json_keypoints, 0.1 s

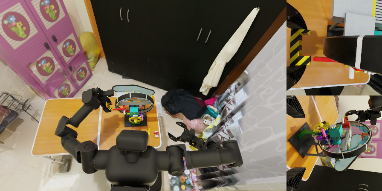R 301 -275 327, 61 74 -26, 77 -64 0, 105. L 467 234 319, -4 -33 -94, -99 -9 7, 74. Camera -142 -42 1521, 52 -1 -85, 2 -100 2
{"right": {"points": [227.3, -364.8, 359.0, 252.6, -235.7, 327.1, 349.2, -315.2, 327.6]}, "left": {"points": [471.7, 273.7, 432.3, 420.7, 229.7, 322.4, 514.0, 238.6, 315.8]}}

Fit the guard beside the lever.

{"right": {"points": [227.3, -364.7, 359.1, 252.6, -235.7, 327.1, 349.2, -315.1, 327.6]}, "left": {"points": [466.9, 263.0, 436.3, 442.8, 229.5, 320.6, 495.4, 233.3, 320.6]}}
